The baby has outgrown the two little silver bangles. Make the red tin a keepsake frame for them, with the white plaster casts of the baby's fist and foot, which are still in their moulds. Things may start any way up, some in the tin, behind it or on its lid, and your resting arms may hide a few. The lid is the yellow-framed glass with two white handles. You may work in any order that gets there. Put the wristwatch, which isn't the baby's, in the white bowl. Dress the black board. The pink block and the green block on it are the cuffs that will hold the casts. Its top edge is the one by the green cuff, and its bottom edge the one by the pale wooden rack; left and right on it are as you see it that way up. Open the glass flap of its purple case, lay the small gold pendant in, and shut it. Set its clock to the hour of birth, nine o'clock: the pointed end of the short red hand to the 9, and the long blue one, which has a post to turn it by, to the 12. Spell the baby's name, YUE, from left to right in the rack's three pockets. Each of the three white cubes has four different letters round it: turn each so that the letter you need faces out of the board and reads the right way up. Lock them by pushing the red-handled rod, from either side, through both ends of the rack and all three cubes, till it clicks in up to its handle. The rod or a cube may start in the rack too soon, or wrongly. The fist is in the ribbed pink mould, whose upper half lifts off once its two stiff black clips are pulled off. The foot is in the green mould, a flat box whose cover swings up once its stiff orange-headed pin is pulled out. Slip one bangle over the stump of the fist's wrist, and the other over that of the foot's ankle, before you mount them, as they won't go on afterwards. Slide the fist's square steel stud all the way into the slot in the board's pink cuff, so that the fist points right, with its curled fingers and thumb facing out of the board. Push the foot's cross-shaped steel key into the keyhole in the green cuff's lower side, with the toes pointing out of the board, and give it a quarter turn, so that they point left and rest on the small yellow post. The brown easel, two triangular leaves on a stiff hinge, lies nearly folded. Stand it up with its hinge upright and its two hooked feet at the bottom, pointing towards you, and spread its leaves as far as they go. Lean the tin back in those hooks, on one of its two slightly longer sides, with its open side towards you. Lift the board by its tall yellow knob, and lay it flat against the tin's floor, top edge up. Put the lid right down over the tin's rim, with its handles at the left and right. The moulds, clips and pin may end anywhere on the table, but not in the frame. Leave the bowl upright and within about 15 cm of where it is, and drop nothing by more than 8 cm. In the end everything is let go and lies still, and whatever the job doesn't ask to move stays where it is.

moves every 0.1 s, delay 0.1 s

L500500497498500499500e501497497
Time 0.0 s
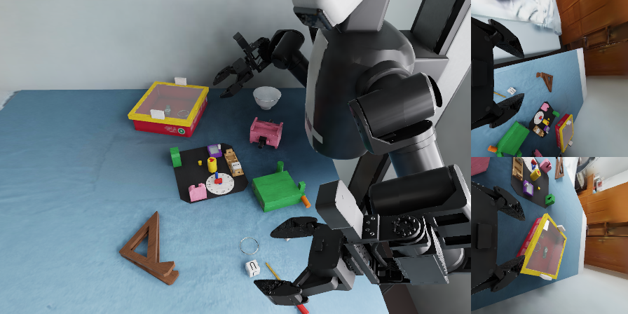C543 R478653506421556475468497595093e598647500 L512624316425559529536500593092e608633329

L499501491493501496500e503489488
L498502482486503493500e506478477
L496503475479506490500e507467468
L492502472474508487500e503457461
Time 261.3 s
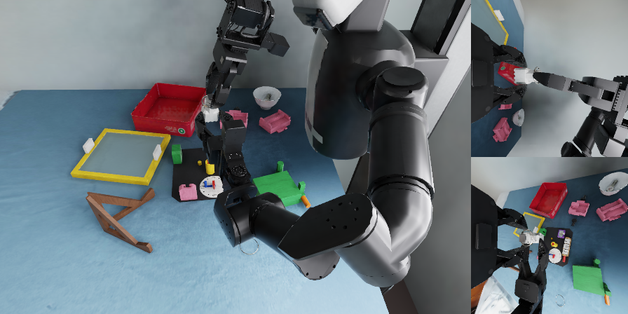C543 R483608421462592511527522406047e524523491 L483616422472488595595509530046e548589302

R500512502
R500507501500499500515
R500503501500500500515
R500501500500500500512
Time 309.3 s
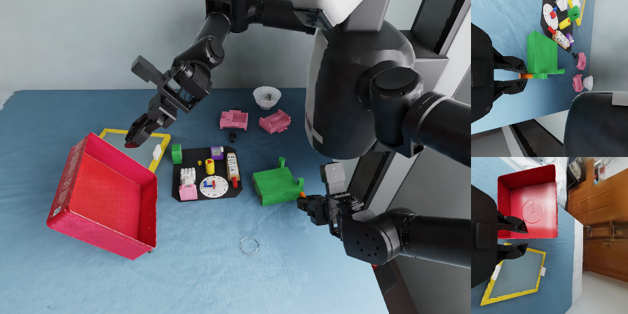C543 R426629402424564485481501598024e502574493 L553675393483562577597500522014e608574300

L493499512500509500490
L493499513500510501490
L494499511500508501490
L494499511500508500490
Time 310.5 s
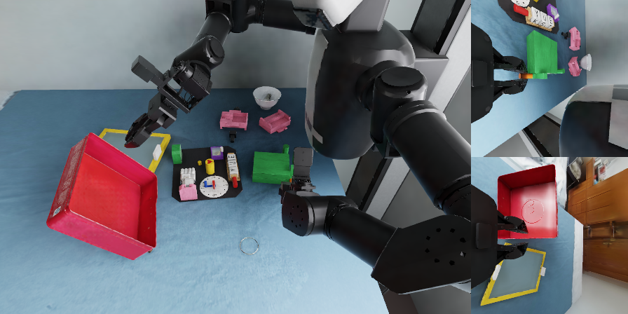C543 R426629402424564485481501598024e502574493 L546675406511562578599500486014e576585295

L492499511501508500490
L490499513501508500490
L492499511500506500490
L492499510500506501490
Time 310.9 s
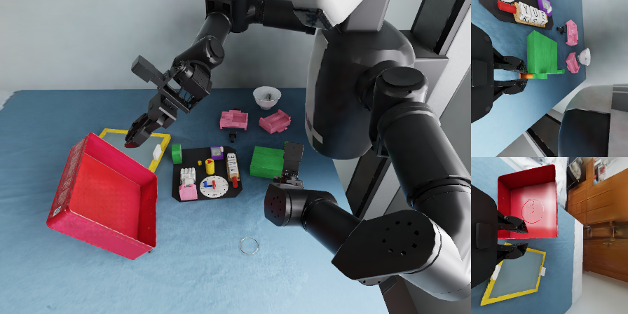C543 R426629402424564485481501598024e502574493 L544675411519562576597499476014e564587297

L491499511500507501490
L490499513500508500490
L491499511501506500490
L491499510501506501490
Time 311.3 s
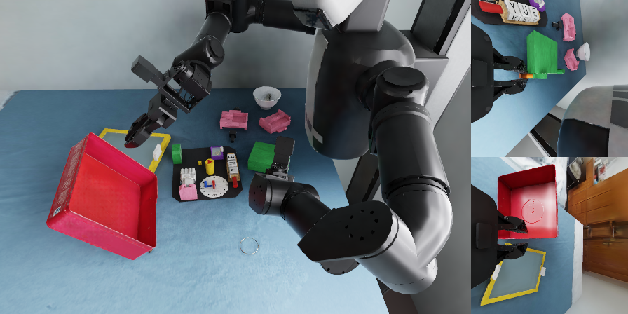C543 R426629402424564485481501598024e502574493 L541675415526562574594499467014e553588300

L492499511500507500490
L491499512500507500490
L491499511500506501490
L492499510501505501490
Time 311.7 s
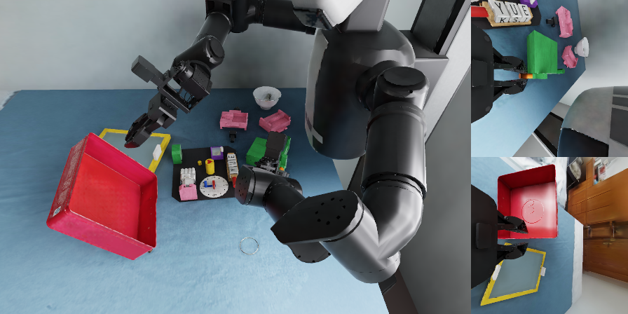C543 R426629402424564485481501598024e502574493 L538675419533562571591499458014e544589304

L492499509501504500490
L493499508500504500490
L494499508500504500490
L494499507501503500490
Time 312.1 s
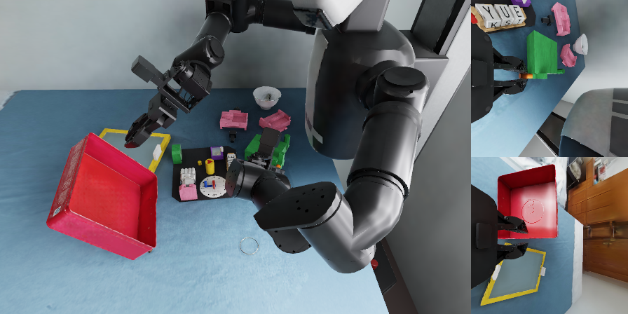C543 R426629402424564485481501598024e502574493 L536675422537562569588500453014e539590308

L494499506501503500490
L496499505
L496499505500502500490
L496499505
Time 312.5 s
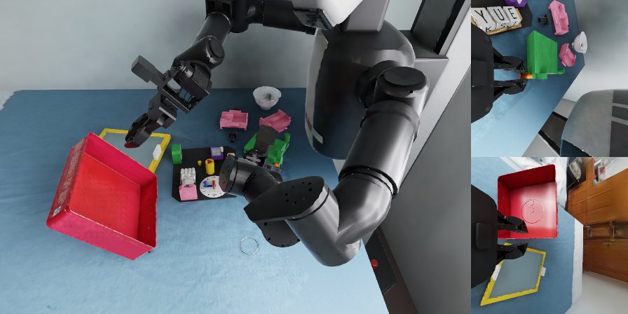C543 R426629402424564485481501598024e502574493 L534675424541562567586500449014e534591311

L496499505500502500490
L496499504
L496499504501501501490
L496499503501501500490
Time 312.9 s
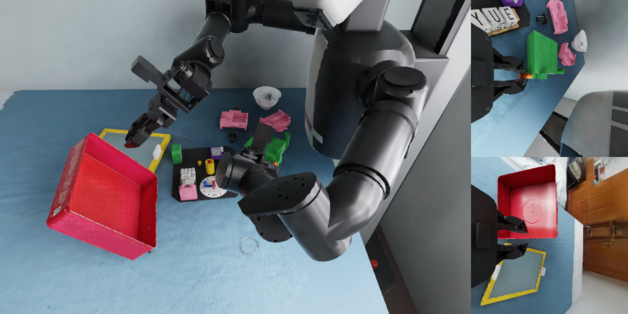C543 R426629402424564485481501598024e502574493 L534675426543562566584499446014e532591313

L496499503
L497499504500501500490
L498499504
L498499503501501500490
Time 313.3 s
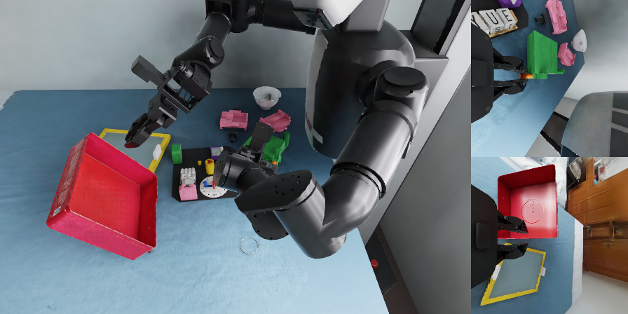C543 R426629402424564485481501598024e502574493 L533675427544562565583500445014e531591314

L497499502
L497499503500501500490
L497499503
L497499503500501500490
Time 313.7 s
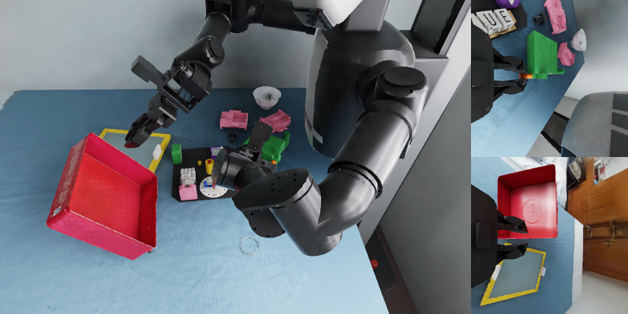C543 R426629402424564485481501598024e502574493 L532675428545562565582500443014e529591315

L497499503
L497499503501501500490
L497499503
L497499502
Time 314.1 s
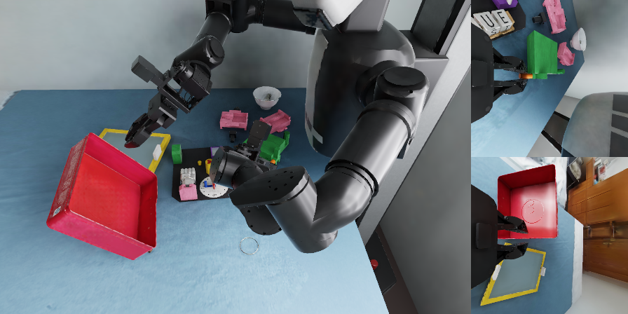C543 R426629402424564485481501598024e502574493 L532675428546562564582500442014e528591316

L498499501
hold
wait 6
R507505502502494506500
R515511504504489512500
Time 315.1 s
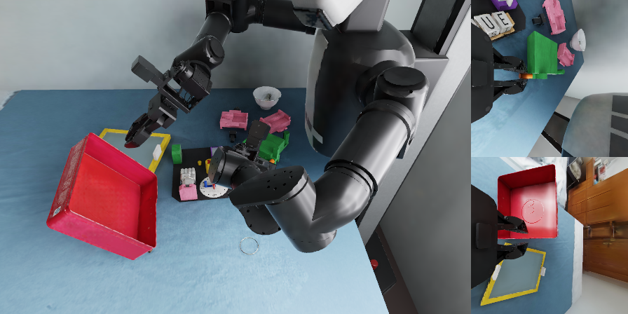C543 R426629402423562484479500598024e502574494 L531675429546562564582500442014e528592316

R521519507505487513500
R522519506505486512500
R521518507505486511500
R520517507506486511500
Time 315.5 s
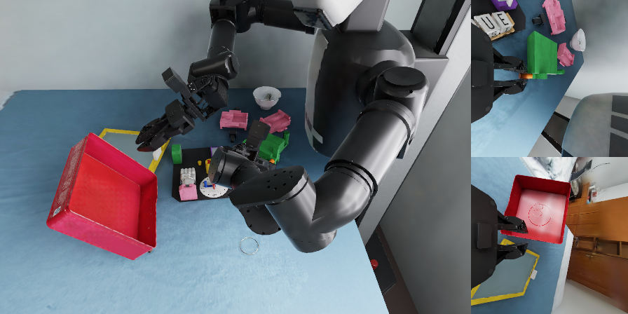C543 R433634404417548472462488592024e504577503 L531675429546562564582500442014e528592316

R521517508507486511500
R521517508508487511500
R521517509508487510500
R522517509509486510500
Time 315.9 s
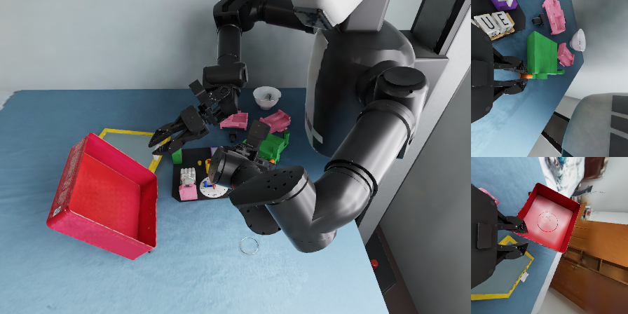C543 R441640406416536459448472581024e506579511 L531675429546561564582500442014e528592316

R521516510510486509500
R522516510511486508500
R522514511511487508500
R523514511512487507500
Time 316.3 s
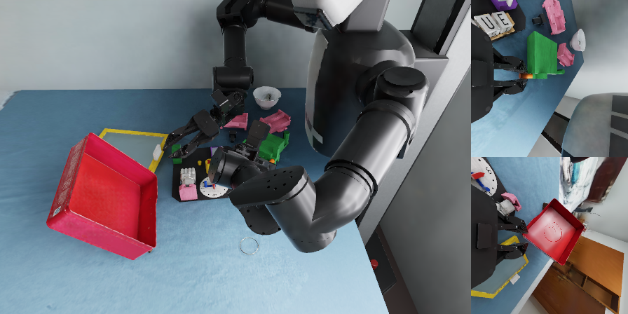C543 R449645409421532448439456566024e508579516 L531675429546561564582500442014e528592316

R523513511513486506500
R523512511513486506500
R524511512513486504500
R526511511514486502500
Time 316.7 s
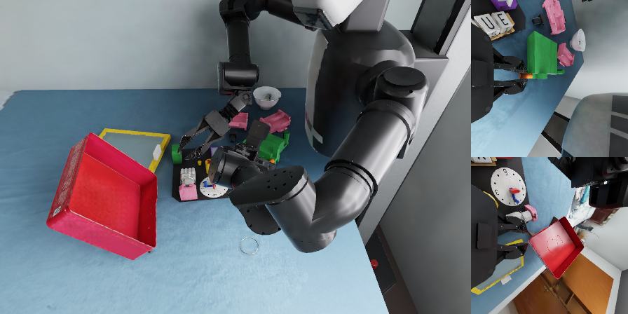C543 R461652413431536437432438540024e511573521 L531675429546561564582500442014e528592316

R525508512514487502500
R526507511514487501500
R527507512514487499500
R527505512513486498500
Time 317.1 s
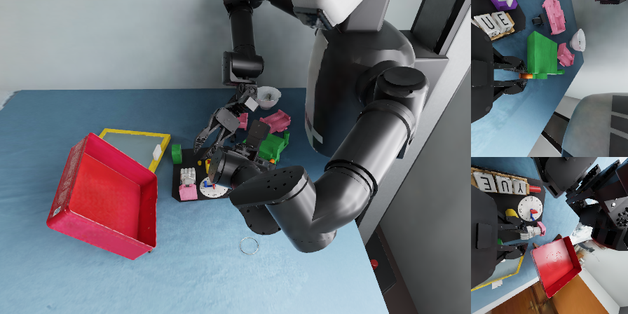C543 R473656417444548433427432512024e513564523 L531675429546561564582500442014e528592316

R527504512513486497500
R527504512514487496500
R529503511513487496500
R529502511512487495500
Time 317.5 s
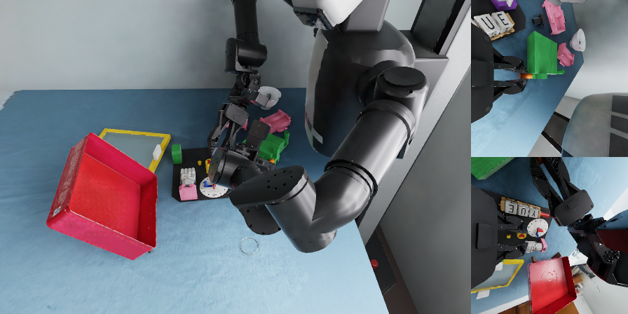C543 R485659422461564434424437484024e516553523 L531675429546561564582500442014e528592316

R530502511512487493500
R530500509512486493500
R530499509511486492500
R531499510510487491500
